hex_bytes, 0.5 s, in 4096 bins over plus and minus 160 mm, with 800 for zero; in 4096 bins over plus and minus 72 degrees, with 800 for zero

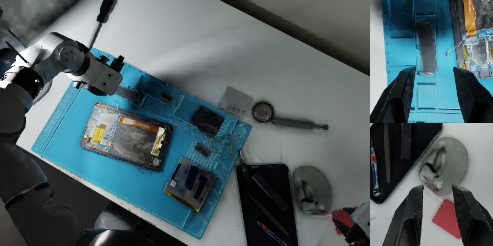R 316 752 -45, -40 81 43, 75 1 67, 27. L -170 787 240, 34 94 -10, -49 9 -87, 37. Camera 861, 0 98 19, 100 0 0

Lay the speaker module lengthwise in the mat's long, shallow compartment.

800800800800800800AB88067FE7FA8008008008E4
